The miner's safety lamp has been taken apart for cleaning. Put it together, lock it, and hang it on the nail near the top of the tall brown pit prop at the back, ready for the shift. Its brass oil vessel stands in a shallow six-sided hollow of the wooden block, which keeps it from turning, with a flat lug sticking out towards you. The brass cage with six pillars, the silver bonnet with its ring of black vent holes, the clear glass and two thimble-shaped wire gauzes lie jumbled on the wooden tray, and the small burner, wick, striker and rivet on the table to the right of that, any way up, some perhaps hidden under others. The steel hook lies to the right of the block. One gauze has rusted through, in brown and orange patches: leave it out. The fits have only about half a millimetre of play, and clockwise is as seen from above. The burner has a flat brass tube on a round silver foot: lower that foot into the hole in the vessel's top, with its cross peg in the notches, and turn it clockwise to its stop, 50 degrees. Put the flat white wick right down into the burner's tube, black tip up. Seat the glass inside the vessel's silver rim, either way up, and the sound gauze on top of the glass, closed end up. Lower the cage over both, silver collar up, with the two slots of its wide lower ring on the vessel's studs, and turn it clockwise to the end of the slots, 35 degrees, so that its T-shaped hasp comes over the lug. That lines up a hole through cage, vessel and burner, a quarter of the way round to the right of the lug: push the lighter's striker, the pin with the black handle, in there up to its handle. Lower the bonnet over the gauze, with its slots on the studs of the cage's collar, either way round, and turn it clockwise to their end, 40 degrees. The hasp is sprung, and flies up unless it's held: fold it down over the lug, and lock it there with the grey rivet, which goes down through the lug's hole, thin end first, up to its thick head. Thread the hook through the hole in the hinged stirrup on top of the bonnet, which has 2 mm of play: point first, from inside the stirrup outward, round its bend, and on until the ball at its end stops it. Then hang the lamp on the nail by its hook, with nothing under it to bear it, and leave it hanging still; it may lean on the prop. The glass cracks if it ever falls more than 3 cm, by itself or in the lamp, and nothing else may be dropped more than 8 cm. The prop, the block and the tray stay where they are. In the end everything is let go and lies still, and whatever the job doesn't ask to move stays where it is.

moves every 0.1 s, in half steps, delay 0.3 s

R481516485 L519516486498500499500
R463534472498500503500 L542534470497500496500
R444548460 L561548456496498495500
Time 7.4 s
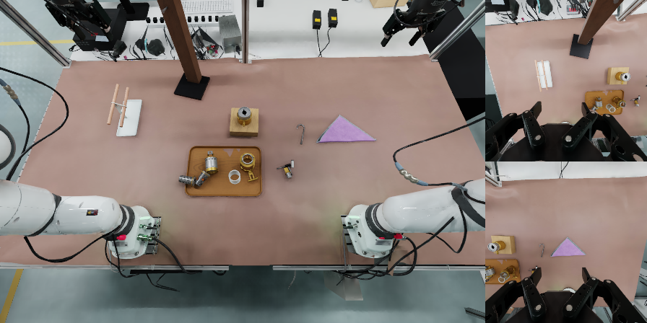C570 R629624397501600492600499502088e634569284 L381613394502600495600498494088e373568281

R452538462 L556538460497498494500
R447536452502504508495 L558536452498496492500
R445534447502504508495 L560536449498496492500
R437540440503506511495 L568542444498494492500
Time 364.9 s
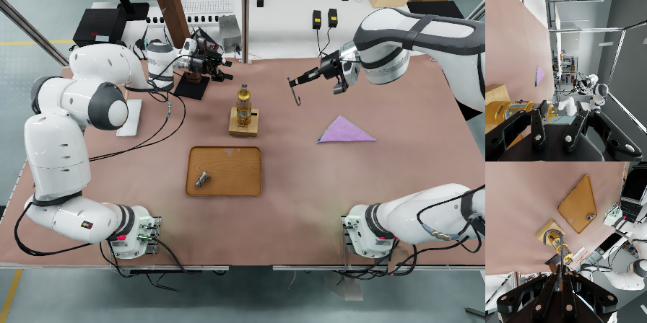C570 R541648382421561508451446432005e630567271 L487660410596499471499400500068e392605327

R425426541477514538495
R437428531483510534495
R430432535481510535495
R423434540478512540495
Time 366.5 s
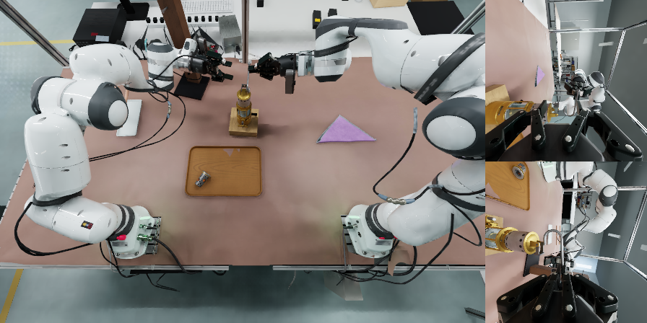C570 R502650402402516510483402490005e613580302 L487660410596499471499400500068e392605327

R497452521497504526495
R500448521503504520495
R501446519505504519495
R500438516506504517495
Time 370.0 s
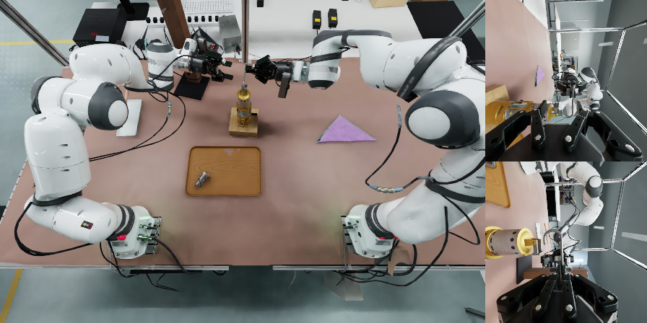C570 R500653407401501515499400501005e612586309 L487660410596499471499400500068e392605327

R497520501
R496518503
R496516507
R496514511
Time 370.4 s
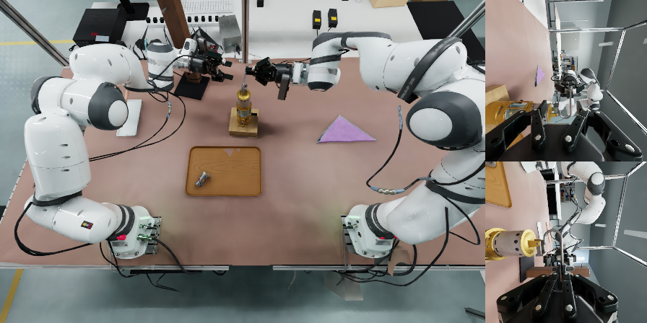C570 R500655406401502516499400502005e611585308 L487660410596499471499400500068e392605327

R497514517
R497512521
R496512523
R497512526
R495512525
R494512527
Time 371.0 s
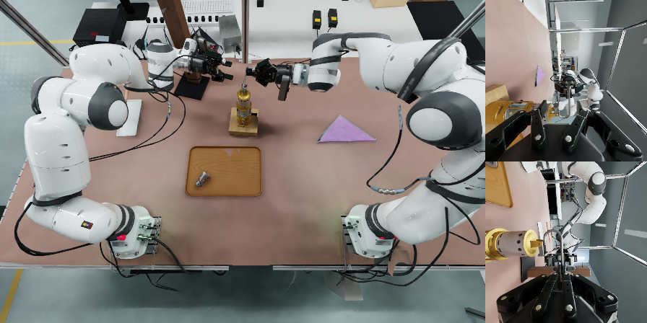C570 R501656406401502516498400502005e611585309 L487660410596499471499400500068e392605327

R494512524
R492512523
R490514522
R490514522
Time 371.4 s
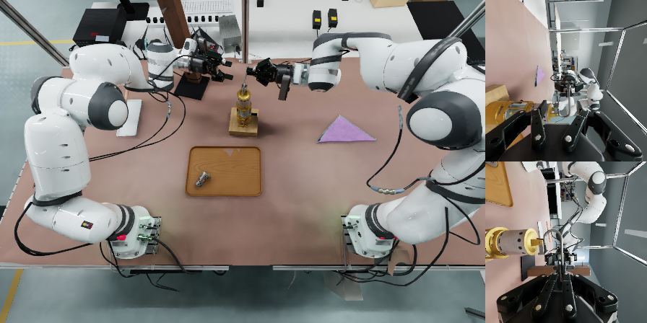C570 R501655406401502517498400501005e611585309 L487660410596499471499400500068e392605327

R491514520
R493512517
R494508510
R497504505
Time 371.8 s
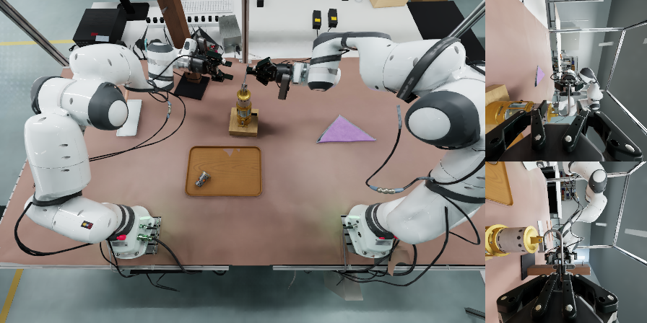C570 R501656408402502517498400501005e611586309 L487660410596499471499400500068e392605327

R499500502
R502498501
hold
R502498501
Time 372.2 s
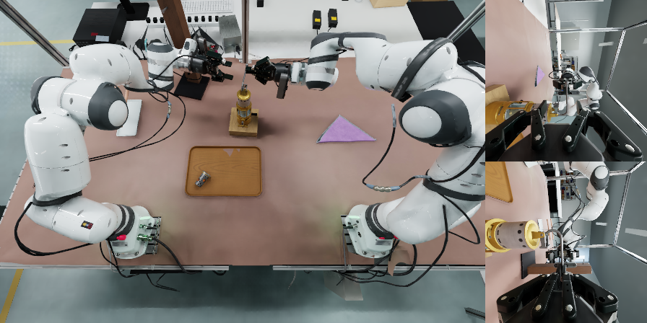C570 R500657411402502518498400501005e610588311 L487660410596499471499400500068e392605327

R503498502
R503500504
R504500505
R503500506
R503500506
R504500509
R504500509
R504500509
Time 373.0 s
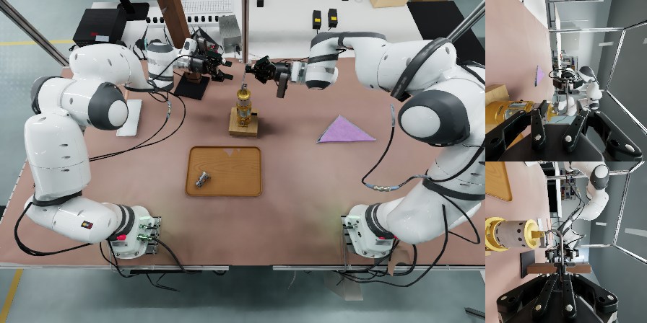C570 R500657411402502518498400500005e610588312 L487660410596499471499400500068e392605327

R503502506
R502502501497496498495
R499502497497494496495
R499502493497494496495
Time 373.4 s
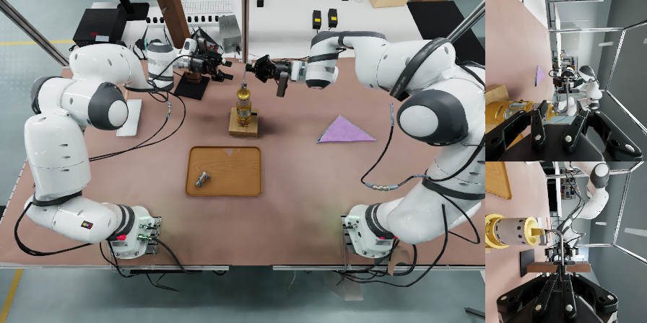C570 R500657413402501518499400500005e610589312 L487660410596499471499400500068e392605327

R499502493497494496495
R501502494
R501502494
R502500497
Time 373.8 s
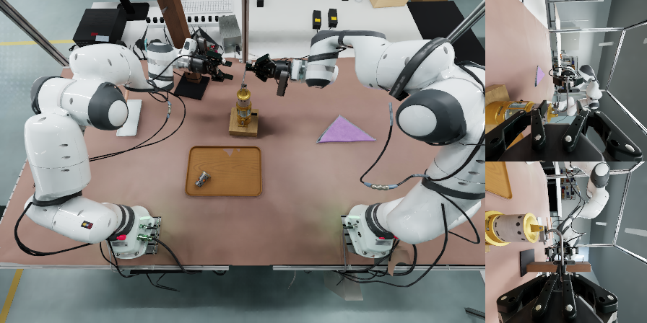C570 R500657414402502517498400500005e610589313 L487660410596499471499400500068e392605327

hold
hold
hold
R502490497512500500495
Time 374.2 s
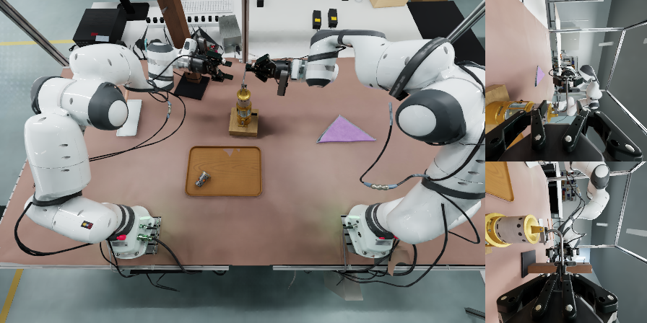C570 R500657413401503516497400501005e610589313 L487660410596499471499400500068e392605327

R502480497526500498495
R501472494539500496495
R500466491546500496495
R502462485550500496495
R503460483551500494495
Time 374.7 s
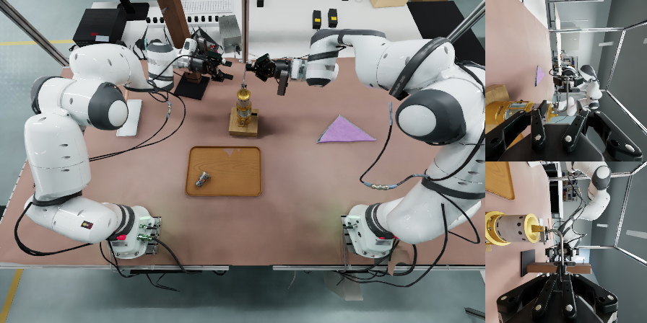C570 R500656413401503516496400497005e610589313 L487660410596499471499400500068e392605327

R501462478551502494495
R501464473551502494495
R501468469551502494495
R503468465550502496495
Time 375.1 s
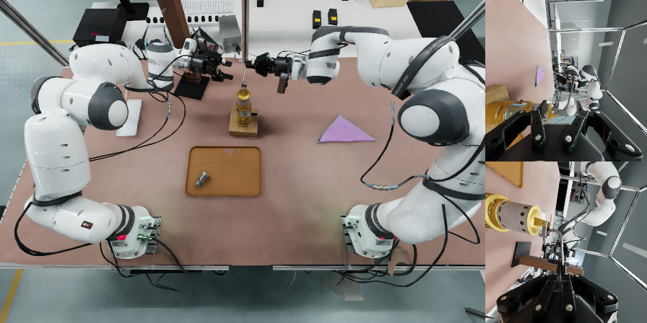C570 R500652413401501516494404472005e611588312 L487660410596499471499400500068e392605327

R504468463550504496495
R503468461550504496495
R503470461549504498495
R505472462549506498495
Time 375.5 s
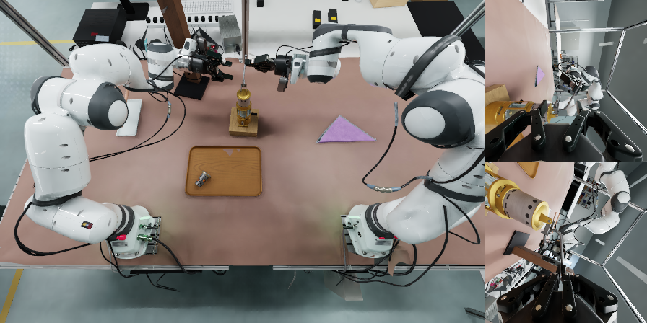C570 R499649411401501515492412453005e611587310 L487660410596499471499400500068e392605327

R505474462549506498495
R505476462548506499495
R506478460548506499495
R506478460548506499495
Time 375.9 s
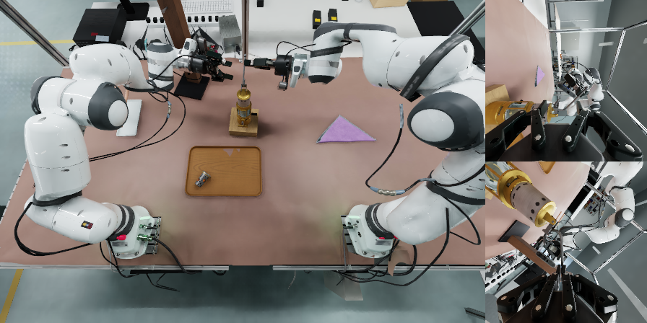C570 R499646408401501513491426433005e611584307 L487660410596499471499400500068e392605327

R506480460550508500495
R506482460550508500495
R506484460550508500495
R506486460550506500495
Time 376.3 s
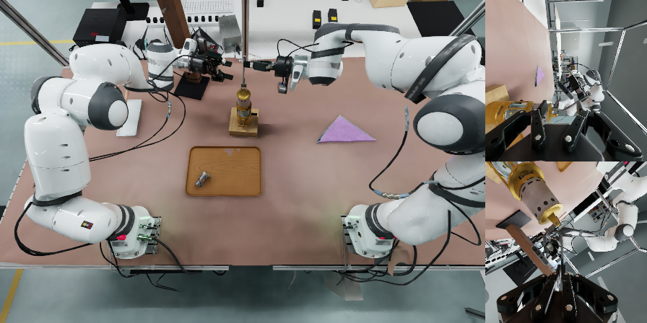C570 R498644404401500512490443418005e612582305 L487660410596499471499400500068e392605327

R504488459548506499495
R504490459548506499495
R504492459548506499495
R504492459550506500495
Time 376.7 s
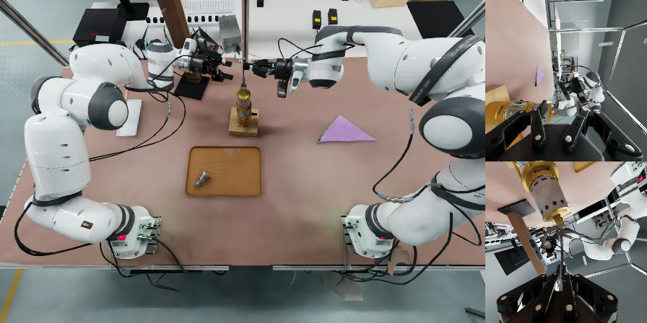C570 R498643399401499512489464407005e612581302 L487660410596499471499400500068e392605327

R506496460550508500495
R507498463550508500495
R507500463550508500495
R508502465550508500495
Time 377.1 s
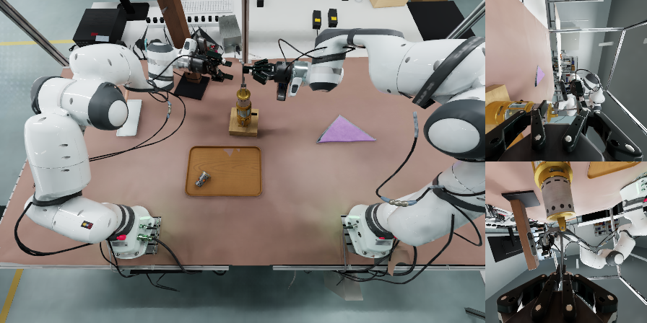C570 R497643394401498510490489401005e613579300 L487660410596499471499400500068e392605327

R507504467550508500495
R507504467548508499495
R507506467548508499495
R508506470548508499495
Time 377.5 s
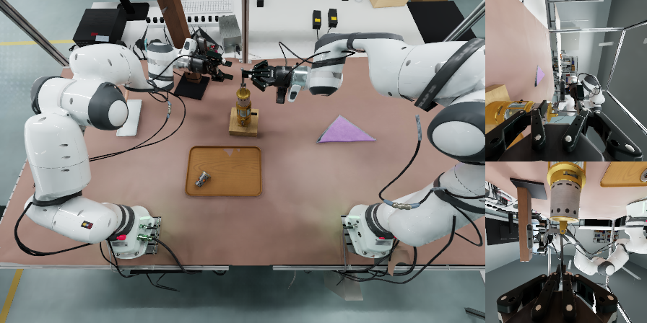C570 R496645390400498509491513401005e613578298 L487660410596499471499400500068e392605327

R508508470550508500495
R508512473550508500495
R507516474550510500495
R509518475548510499495
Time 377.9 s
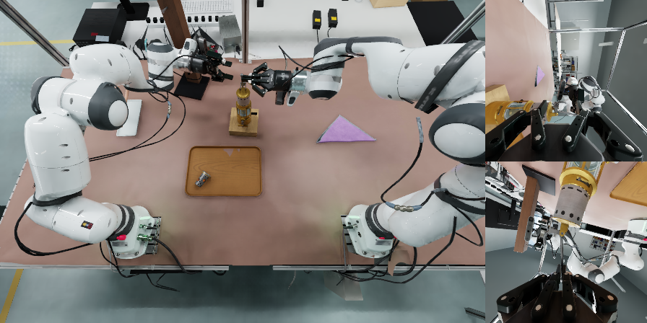C570 R496646386400497507492532406005e613578298 L487660410596499471499400500068e392605327

R510522478548510499495
R509524480549510498495
R510526483549510498495
R510528485548510497495
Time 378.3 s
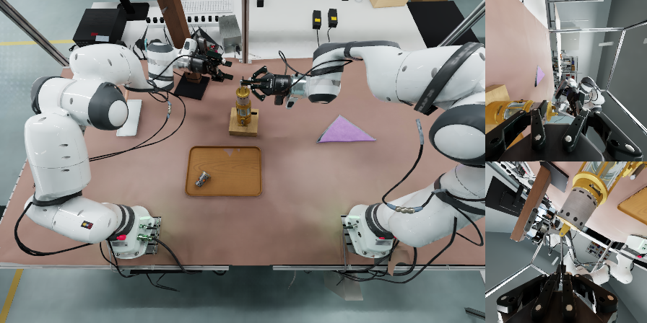C570 R495648383400496506493553416005e613578297 L487660410596499471499400500068e392605327

R510530490547510498495
R511532492548510499495
R509534496548510499495
R509536500548510499495
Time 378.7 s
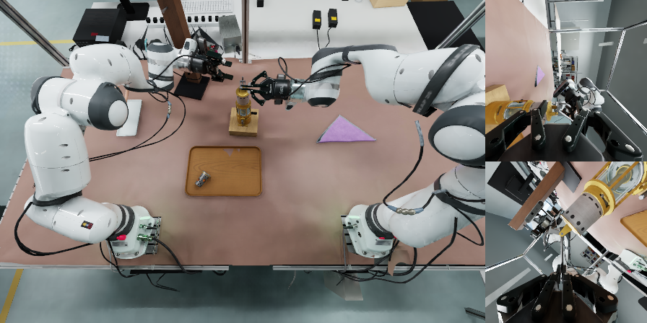C570 R495651379400497504495572430005e612578297 L487660410596499471499400500068e392605327

R509536505548510499495
R509538509548510499495
R508538514549510498495
R509538517549510498495
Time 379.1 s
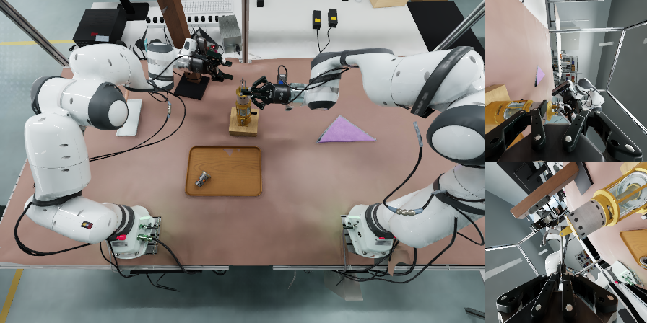C570 R495655377400498503497586448005e611578298 L487660410596499471499400500068e392605327

R509540521549510498495
R508540523549510498495
R509538525549510498495
R506538526547510498495
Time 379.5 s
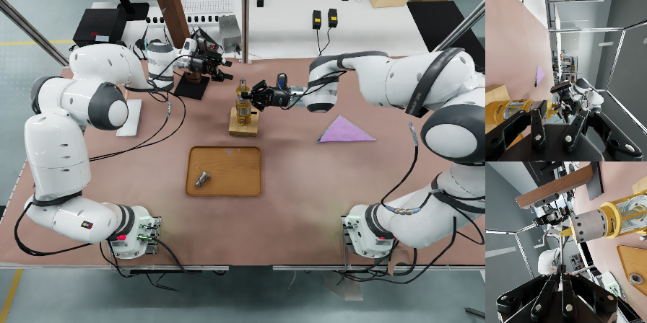C570 R496659376400499502498595469005e610580299 L487660410596499471499400500068e392605327

R504528525537508500495
R502522529523508499495
R503516531513508501495
R503512531509508500495
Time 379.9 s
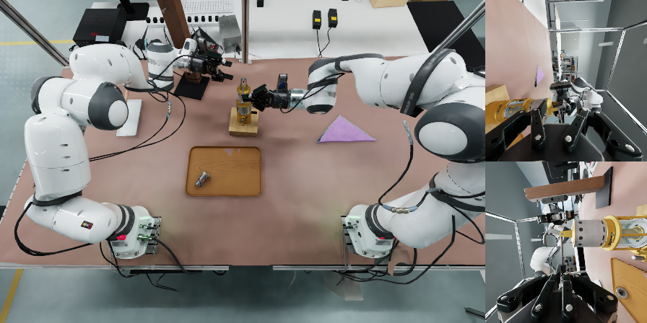C570 R496663377400499503499600491005e609581301 L487660410596499471499400500068e392605327

R503512531508508502495
R504512530508506502495
R503510527506506501495
R503510524506506501495
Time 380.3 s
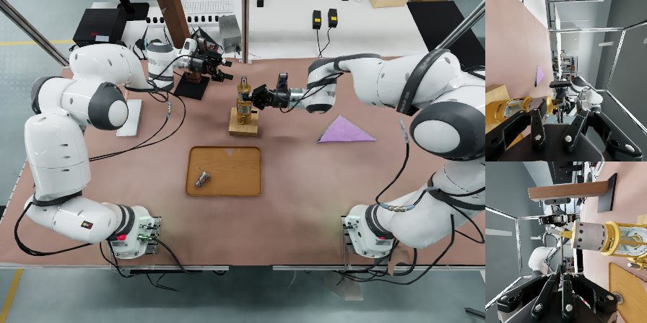C570 R497664379400499503499600496005e608582302 L487660410596499471499400500068e392605327

R503510520506506501495
R502510517506506501495
R504510514506506501495
R504510514506506501495
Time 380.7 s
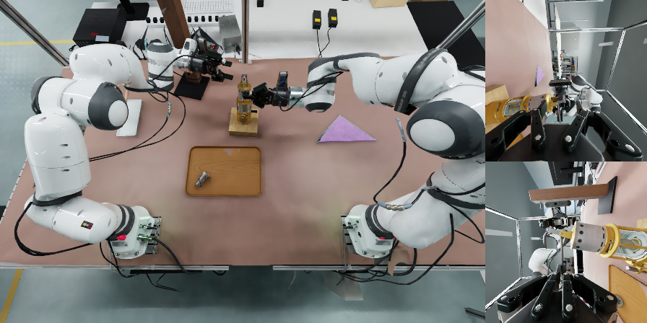C570 R497664382400499504499600497005e608583303 L487660410596499471499400500068e392605327

R505508512504506500495
R505510512504504500495
R503508511504504500495
R501508510
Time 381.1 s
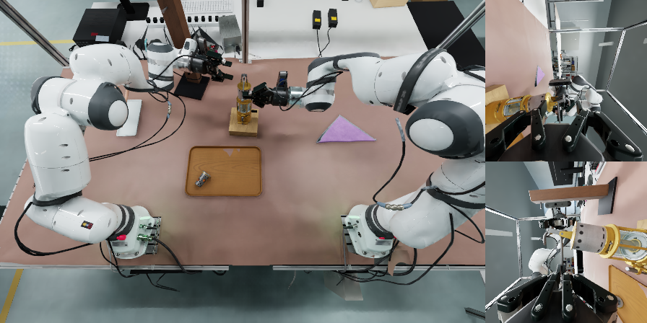C570 R497664382400499504499600497005e608583304 L487660410596499471499400500068e392605327

R499506506
R498504503
R497502501
R497502498
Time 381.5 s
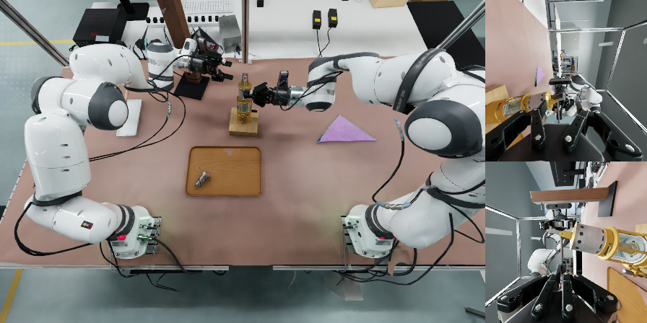C570 R497665383400499505499600499005e608584304 L487660410596499471499400500068e392605327

R497502496
hold
hold
hold
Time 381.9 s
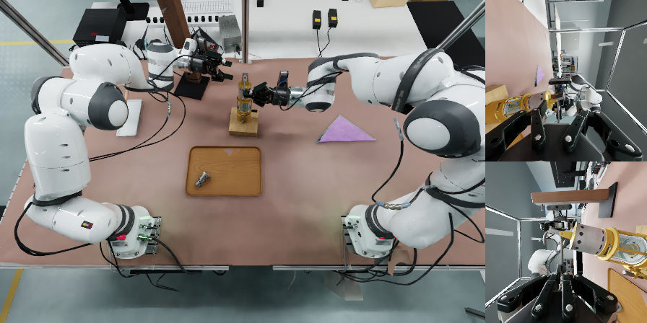C570 R497665384400498506498600499005e608584304 L487660410596499471499400500068e392605327

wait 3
R501502498
R502502497
R500502491
R501502487
R500502479
R501502473
R501500466
R504500459
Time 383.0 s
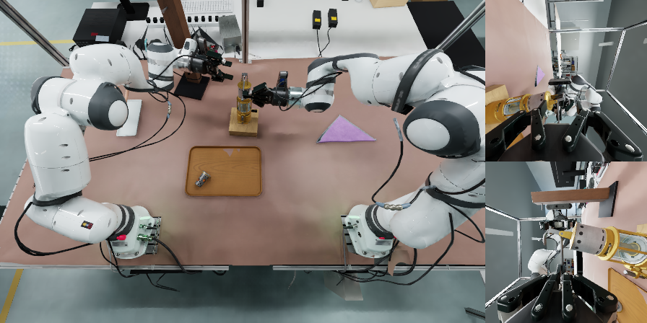C570 R496665383400498506498600499005e607584304 L487660410596499471499400500068e392605327

R507500454
R509500450
R511500451
R511498456
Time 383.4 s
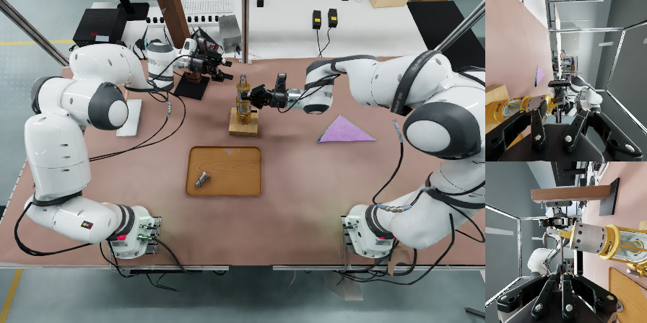C570 R495665380400498505498600500005e607583303 L487660410596499471499400500068e392605327

R512498466
R513498473
R514498476
R513498477
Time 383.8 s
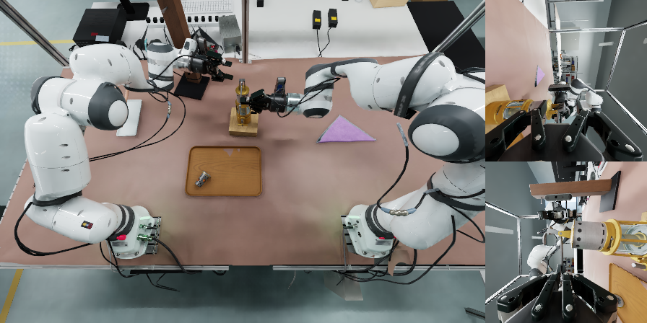C570 R494665375400498505498600499005e607582301 L487660410596499471499400500068e392605327

R511496476
R509496475
R507496474
R507496474
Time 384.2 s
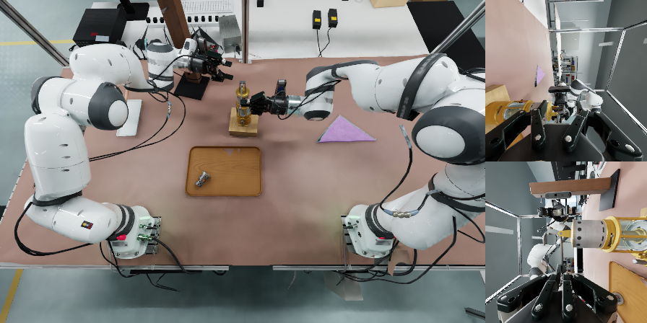C570 R494666372400498505498600499005e608581300 L487660410596499471499400500068e392605327

R508494477
R509494480
R508492482
R509492484
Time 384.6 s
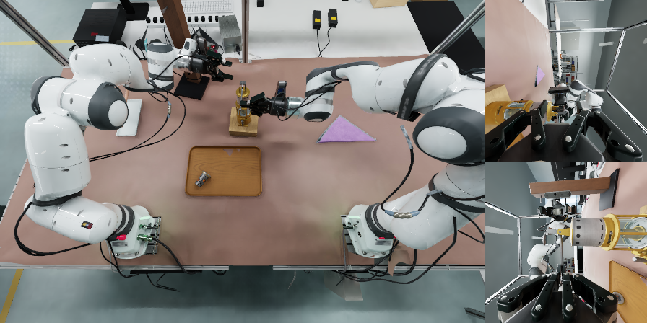C570 R494666371400498505498600499005e608581299 L487660410596499471499400500068e392605327

R508490486
R507484492
R503478499
R502476505
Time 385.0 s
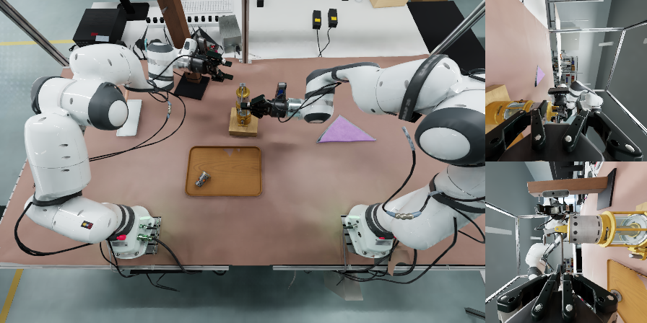C570 R495667370400500506500600498005e608580299 L487660410596499471499400500068e392605327

R498476508504502505495
R497478510504500505495
R495478509504500505495
R496482507
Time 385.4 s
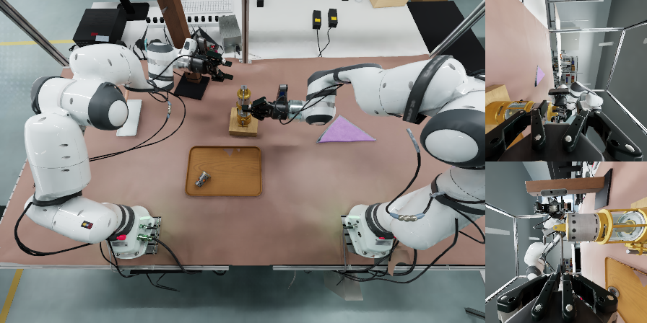C570 R496668368400501506501600497005e609579297 L487660410596499471499400500068e392605327

R495488504
R495490504
R495490504
R495490504
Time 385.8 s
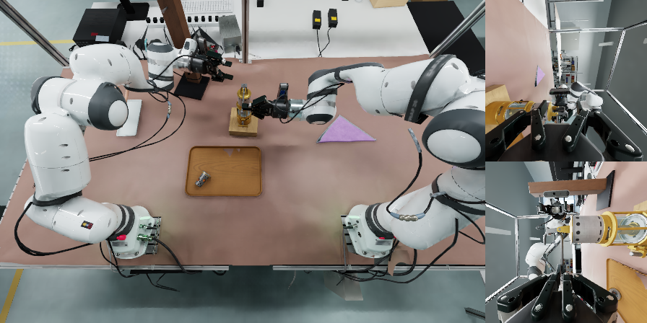C570 R496666369400500507500600499005e609579297 L487660410596499471499400500068e392605327

R496492503
R495492502
hold
R501522494
R501526489496500495495
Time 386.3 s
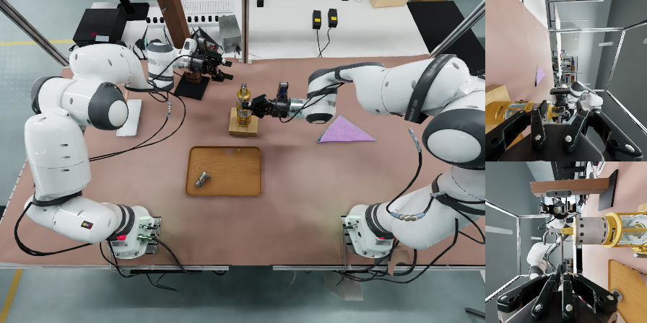C570 R495662370400497506497600501005e609579297 L487660410596499471499400500068e392605327

R501526489496500495495
R501526489496500495495
R500522491
R500516496
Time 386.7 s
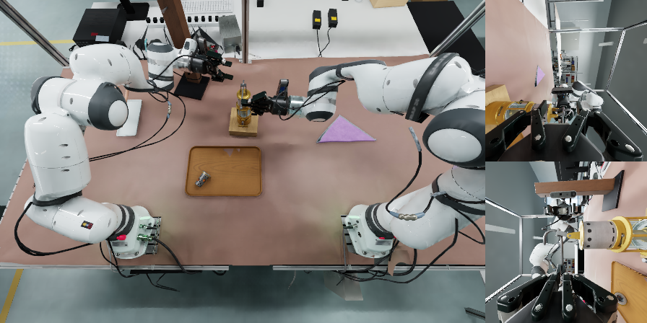C570 R496662370400497506497600501005e610579297 L487660410596499471499400500068e392605327

R499510502
R499506502
R498502503
hold
